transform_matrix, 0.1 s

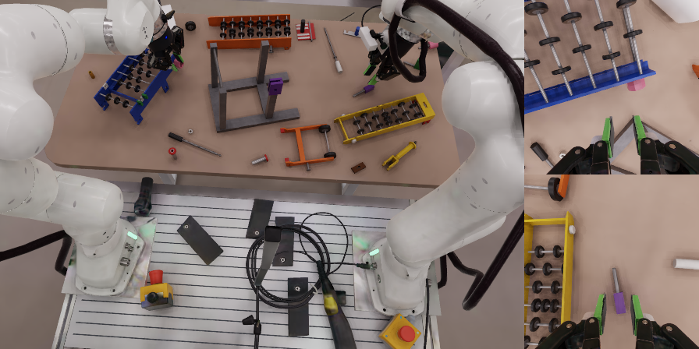R 494 -319 72, -17 33 -93, 94 33 -5, 30. L 472 260 110, 14 -16 -98, 84 -50 20, 24. Camera -258 -27 1010, 40 1 -92, 6 -100 1
right matrix: -0.289 0.943 -0.166 0.494 0.886 0.329 0.325 -0.319 0.361 -0.053 -0.931 0.072; gripper: 0.030
left matrix: 0.520 0.842 0.143 0.472 0.852 -0.498 -0.161 0.260 -0.064 0.205 -0.977 0.110; gripper: 0.024

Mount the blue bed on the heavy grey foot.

right matrix: -0.413 0.885 -0.216 0.496 0.801 0.466 0.376 -0.328 0.433 -0.017 -0.901 0.071
left matrix: 0.225 0.968 0.114 0.470 0.966 -0.206 -0.158 0.265 -0.129 0.146 -0.981 0.113
